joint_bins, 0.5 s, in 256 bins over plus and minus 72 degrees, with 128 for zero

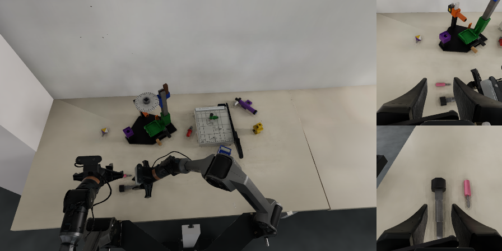R joints 59 132 -79 -82 -30 56, 190 220 7, -10 78 -61, 99 11 -2, 34. L joints -4 34 -29 2 44 -3, 199 295 197, 71 0 -71, -1 -100 -1, 38. Camera -130 5 992, 53 -3 -85, -6 -100 0

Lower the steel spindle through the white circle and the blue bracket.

128 128 128 128 128 127 88 129 128 128 128 128 128 97
